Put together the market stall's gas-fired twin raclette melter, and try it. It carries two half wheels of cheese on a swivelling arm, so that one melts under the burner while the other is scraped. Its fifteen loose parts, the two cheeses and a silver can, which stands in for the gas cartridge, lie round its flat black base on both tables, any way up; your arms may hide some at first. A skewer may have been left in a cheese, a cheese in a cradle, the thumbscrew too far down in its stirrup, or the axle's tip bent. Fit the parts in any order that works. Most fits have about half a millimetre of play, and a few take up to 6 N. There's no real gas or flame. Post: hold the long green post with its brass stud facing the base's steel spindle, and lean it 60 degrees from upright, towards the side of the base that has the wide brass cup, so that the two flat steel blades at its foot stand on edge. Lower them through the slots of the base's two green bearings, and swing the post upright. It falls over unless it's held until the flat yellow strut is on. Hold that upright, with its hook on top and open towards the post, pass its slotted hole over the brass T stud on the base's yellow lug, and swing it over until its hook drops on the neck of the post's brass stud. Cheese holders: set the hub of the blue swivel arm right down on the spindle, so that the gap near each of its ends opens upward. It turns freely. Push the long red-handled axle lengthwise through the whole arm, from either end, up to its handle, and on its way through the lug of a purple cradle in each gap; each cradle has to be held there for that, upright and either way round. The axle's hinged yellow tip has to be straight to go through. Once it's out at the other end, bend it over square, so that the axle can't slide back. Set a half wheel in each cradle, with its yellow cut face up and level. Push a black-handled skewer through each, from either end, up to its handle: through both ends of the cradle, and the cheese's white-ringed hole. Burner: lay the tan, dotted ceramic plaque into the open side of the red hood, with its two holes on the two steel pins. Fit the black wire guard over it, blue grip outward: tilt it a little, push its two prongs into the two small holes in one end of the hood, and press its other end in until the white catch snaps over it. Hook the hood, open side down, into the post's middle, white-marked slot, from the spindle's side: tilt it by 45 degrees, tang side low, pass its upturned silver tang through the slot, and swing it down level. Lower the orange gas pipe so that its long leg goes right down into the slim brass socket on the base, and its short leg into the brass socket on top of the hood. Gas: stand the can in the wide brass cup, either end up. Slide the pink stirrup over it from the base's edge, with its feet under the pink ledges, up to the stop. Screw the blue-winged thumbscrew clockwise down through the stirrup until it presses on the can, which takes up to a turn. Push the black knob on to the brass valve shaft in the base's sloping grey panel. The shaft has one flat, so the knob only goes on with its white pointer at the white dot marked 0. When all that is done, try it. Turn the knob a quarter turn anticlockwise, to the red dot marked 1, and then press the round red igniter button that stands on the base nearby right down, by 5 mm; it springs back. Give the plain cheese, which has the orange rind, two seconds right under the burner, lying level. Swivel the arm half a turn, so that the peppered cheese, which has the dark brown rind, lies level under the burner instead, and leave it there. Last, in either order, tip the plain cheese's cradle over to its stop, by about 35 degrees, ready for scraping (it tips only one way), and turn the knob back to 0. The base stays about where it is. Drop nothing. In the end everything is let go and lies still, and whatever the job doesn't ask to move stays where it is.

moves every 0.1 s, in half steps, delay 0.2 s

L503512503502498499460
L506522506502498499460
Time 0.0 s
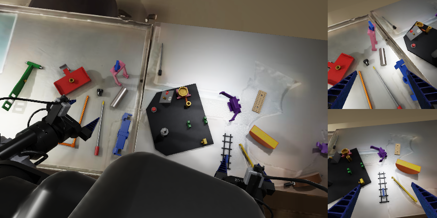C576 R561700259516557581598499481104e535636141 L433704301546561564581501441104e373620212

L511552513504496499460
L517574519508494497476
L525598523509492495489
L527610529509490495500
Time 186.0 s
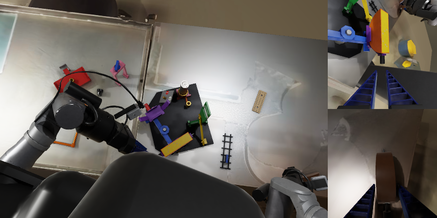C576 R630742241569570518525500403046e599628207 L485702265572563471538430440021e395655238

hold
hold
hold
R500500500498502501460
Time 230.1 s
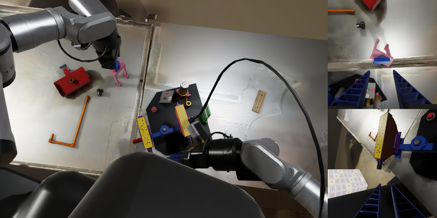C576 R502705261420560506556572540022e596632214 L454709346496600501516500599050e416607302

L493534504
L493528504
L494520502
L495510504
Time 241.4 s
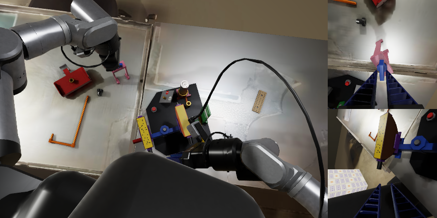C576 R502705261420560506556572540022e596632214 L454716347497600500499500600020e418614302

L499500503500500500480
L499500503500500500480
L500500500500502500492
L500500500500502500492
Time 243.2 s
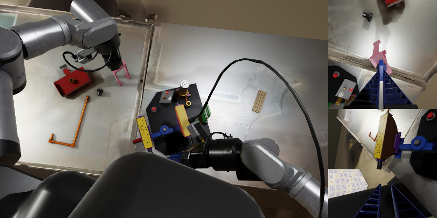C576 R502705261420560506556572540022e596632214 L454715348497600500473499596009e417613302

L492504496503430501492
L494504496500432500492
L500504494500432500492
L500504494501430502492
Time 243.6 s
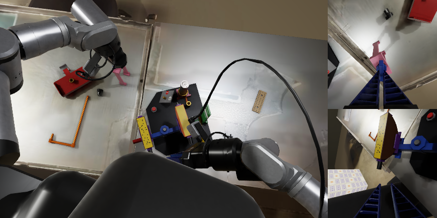C576 R502705261420560506556572540022e596632214 L453715348498600500422498562009e416613302

L504506492500430500492
L504506492500430500492
L501506491500432500492
L501506491500432500492
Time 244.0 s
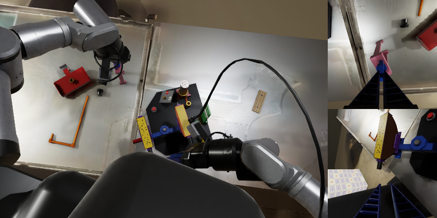C576 R502705261420560506556572540022e596632214 L453716348498600501402498518009e417612302

L501506491500430500492
L502506493500430500492
L501504496501430502492
L498504494501428502492
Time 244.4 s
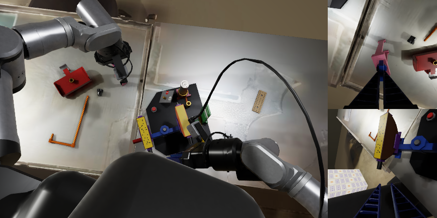C576 R502705261420560506556572540022e596632214 L453715348498600500410499457009e418613302

L499504496500430500492
L499504496500430500492
L499504498503428501492
L497502497503428501492
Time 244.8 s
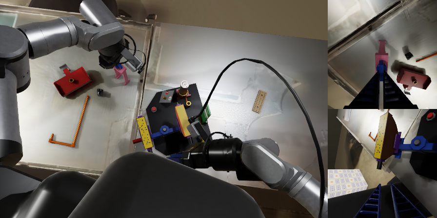C576 R502705261420560506556572540022e596632214 L454715347498600500440499420009e420613302

L497502497500428500492e503514497
L497502499500460500492e503514497
L499504498500492500492
L499506496
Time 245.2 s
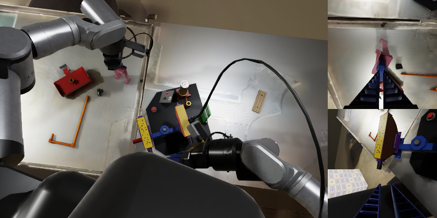C576 R502705261420560506556572540022e596632214 L454715347498600501495501400009e422614302

L499506496
L500500500
hold
hold
hold
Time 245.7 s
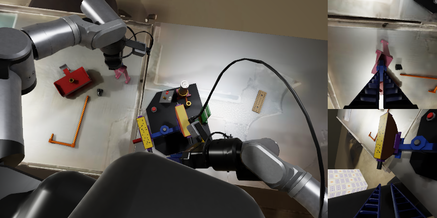C576 R502705261420560506556572540022e596632214 L454715347497600501496501400009e422615302

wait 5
L500498500
L500498500502470499491
L500498500502442499491
L500498500502436499491
L503498501502434499491
L503498501502434499491
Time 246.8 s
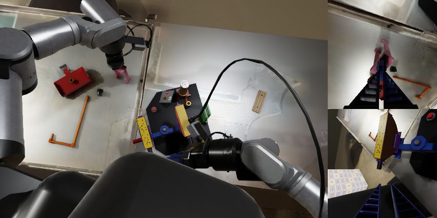C576 R502705261420560506556572540022e596632214 L454715347497600501525501403009e422615302

L501498502502434499491
L501498502502436499491
L501498502502436499491
L503498501502434499491
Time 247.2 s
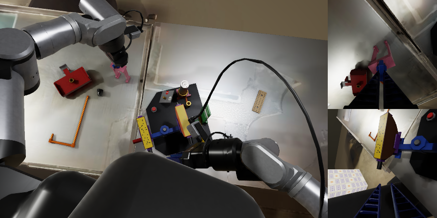C576 R502705261420560506556572540022e596632214 L454715347497600501569503428009e423616302

L503500501502434499491
L503500501502436499492
L500498500502434499492
L500498500502434499492
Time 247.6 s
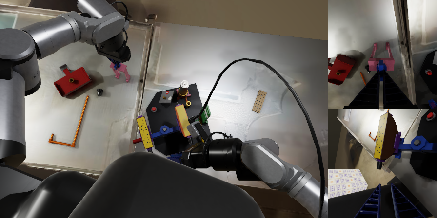C576 R502705261420560506556572540022e596632214 L454715348497600501593503464009e423616302

L500498500502436499492
L504498499502466499492
L504500501501494497492
L504500501
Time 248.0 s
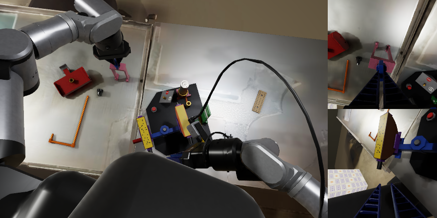C576 R502705261420560506556572540022e596632214 L453715348496600500599504516009e422616302

hold
hold
hold
hold
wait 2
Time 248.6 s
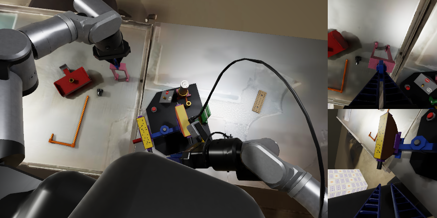C576 R502705261420560506556572540022e596632214 L453715348497600501598503518009e422616302

hold
hold
L502500499500500500535
L502500499500500500535
L500500500500500500526
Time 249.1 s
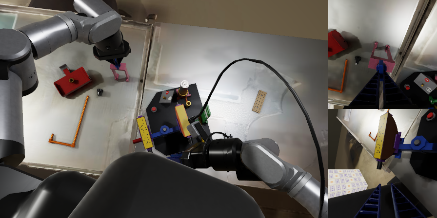C576 R502705261420560506556572540022e596632214 L454715348497600501598502518013e422616302

L500500500500500500507
hold
hold
hold
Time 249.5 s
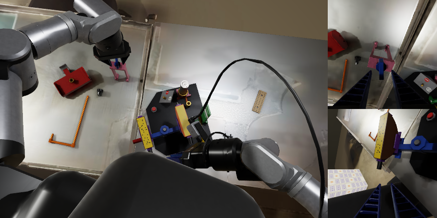C576 R502705261420560506556572540022e596632214 L454715348497600501598502518043e421615302

L500486500
L500474500
L503456501501500496500
L504448501501502489500
L503462501499504466500
L502480499498506446500
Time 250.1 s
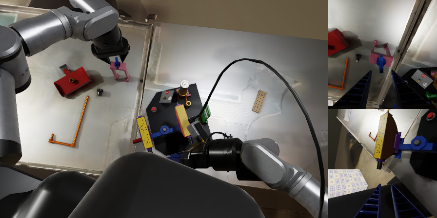C576 R502705261420560506556572540022e596632214 L454708348500600501598500518043e417613302

L487492500501500442500
L491492503506496443500
L487494506510490444500
L486494507513484445500
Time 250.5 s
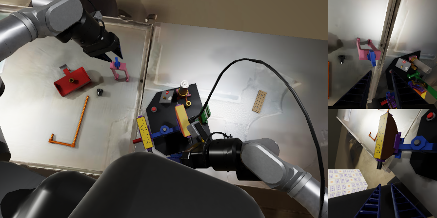C576 R502705261420560506556572540022e596632214 L456703347539592500591461513043e402613295

L482496504516478448500
L483498506519472451500
L487500500519466456500
L492500496517462458500
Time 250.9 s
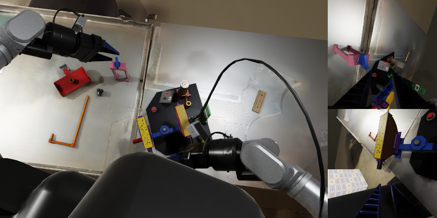C576 R502705261420560506556572540022e596632214 L455700349572567517566426515043e390622283

L492500496516454467500
L491502499514448472500
L494500496510446480500
L492502496506442485500
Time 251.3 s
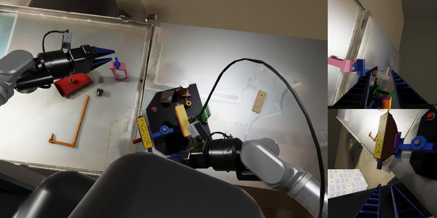C576 R502705261420560506556572540022e596632214 L453700350577541549537409519043e383634265

L497498497497444492500
L495502498489442498500
L499498498487458500500
L504500494486472503500
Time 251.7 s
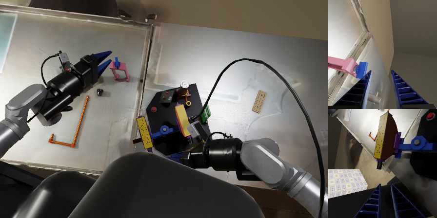C576 R502705261420560506556572540022e596632214 L450701351550536579520407530043e384645246

L502504499485476505500
L508502497486478503500e518516504
L504506499473472507500e516510533
L500510500456466509500
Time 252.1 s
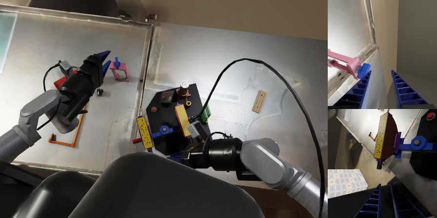C576 R502705261420560506556572540022e596632214 L449702351531545584514411543043e385646244

L507502502452478508500
L505506502448484508500
L500508506447490506500e531476595
L494514508444496502500e536474587
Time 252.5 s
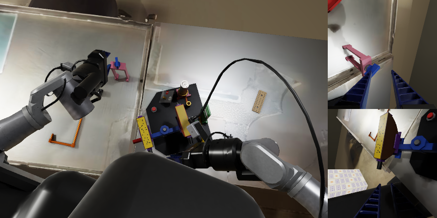C576 R502705261420560506556572540022e596632214 L448706349509574567506433574043e389645259

L488514508443502494500
L487514511445506489500
L483516512451506487500
L488516508455508486500
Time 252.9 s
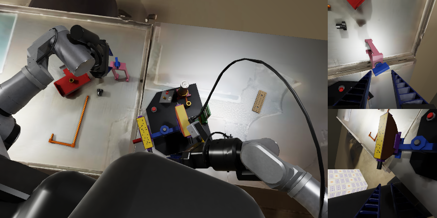C576 R502705261420560506556572540022e596632214 L449709348512595529507470595043e397639277

L491514505468506488500
L495510504480502492500
L496508499490500497500
L498504501
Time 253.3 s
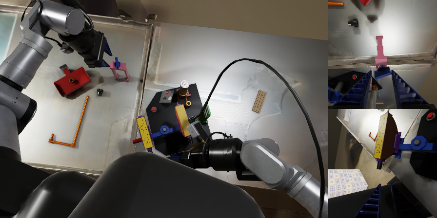C576 R502705261420560506556572540022e596632214 L447711349522598501513496599043e406634288

L497504499
L497504499
L497504499
hold
hold
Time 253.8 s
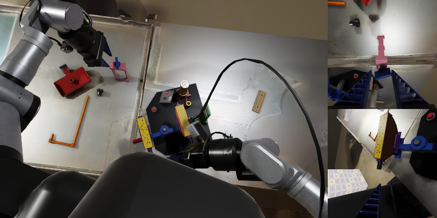C576 R502705261420560506556572540022e596632214 L447712349523597498513499599043e408634290

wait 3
L502510499
L503520501
L503530501497500499500
L504532501
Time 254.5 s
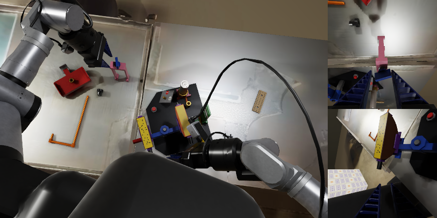C576 R502705261420560506556572540022e596632214 L447714349523597498513499599043e409634290

L504532501
L504530501
L504524501
L504518501
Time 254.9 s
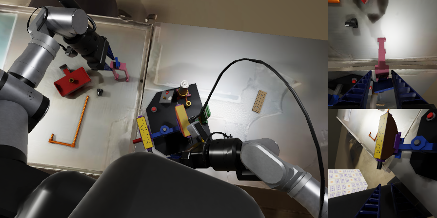C576 R502705261420560506556572540022e596632214 L448720349524597497513500599043e413636290

L503508501
hold
hold
hold
